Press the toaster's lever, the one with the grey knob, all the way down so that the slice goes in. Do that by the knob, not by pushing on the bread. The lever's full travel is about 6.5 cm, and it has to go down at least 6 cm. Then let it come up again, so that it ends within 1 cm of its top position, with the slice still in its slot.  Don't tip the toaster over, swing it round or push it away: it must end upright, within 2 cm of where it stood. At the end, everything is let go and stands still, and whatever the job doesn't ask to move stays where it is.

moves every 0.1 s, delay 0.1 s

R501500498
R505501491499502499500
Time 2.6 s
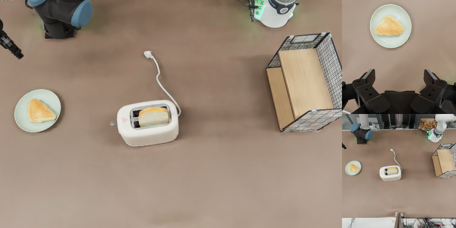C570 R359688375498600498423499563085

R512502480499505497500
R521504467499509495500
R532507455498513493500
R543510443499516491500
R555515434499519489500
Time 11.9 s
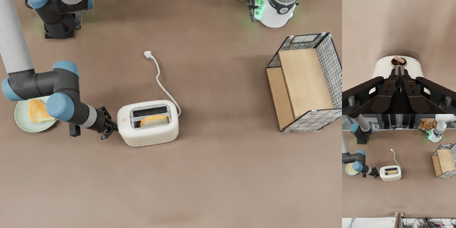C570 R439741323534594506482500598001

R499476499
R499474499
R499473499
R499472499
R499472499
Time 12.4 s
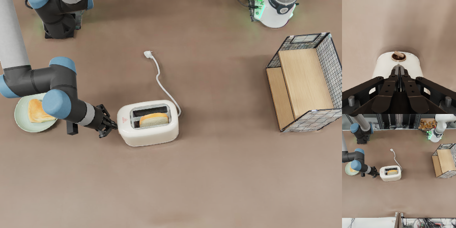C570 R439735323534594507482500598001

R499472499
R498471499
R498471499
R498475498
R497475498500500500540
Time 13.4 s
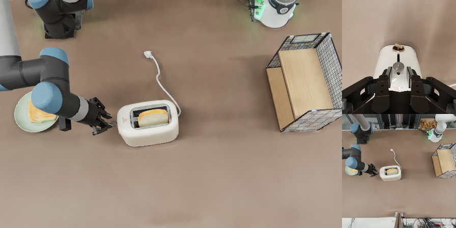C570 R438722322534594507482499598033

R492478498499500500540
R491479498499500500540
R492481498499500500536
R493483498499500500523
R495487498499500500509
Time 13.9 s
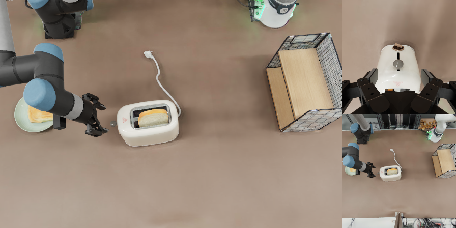C570 R436717322534594507482499598078

R497489498
R498492498
R498493498
R499493499
R499494499
R499494499
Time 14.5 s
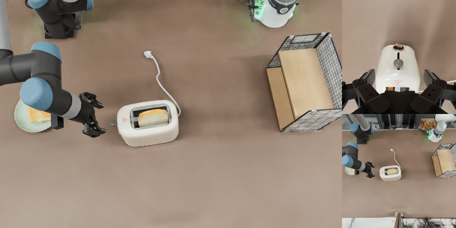C570 R435716322534594507482499598085

R499496499
R499497499
hold
hold
hold
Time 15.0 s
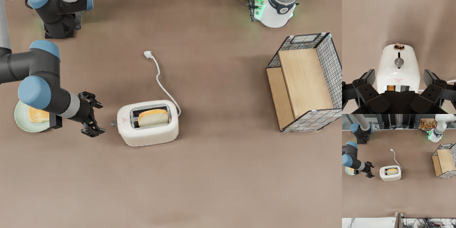C570 R435714321534594506482500598085

hold
hold
hold
hold
hold
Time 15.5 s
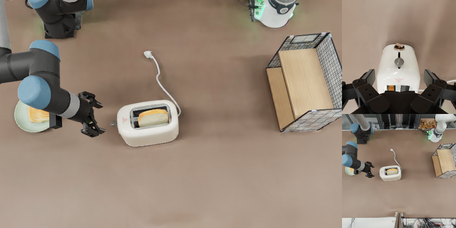C570 R435714321534594506482500598085

hold
hold
hold
hold
hold
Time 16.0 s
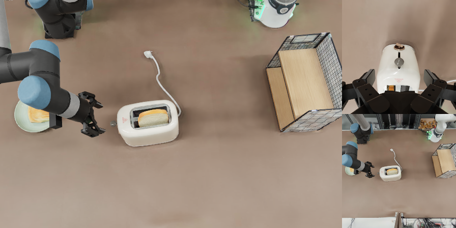C570 R435714321534594506482500598085

hold
hold
hold
hold
hold
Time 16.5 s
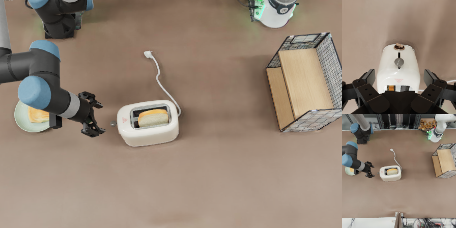C570 R435714321534594506482500598085

done
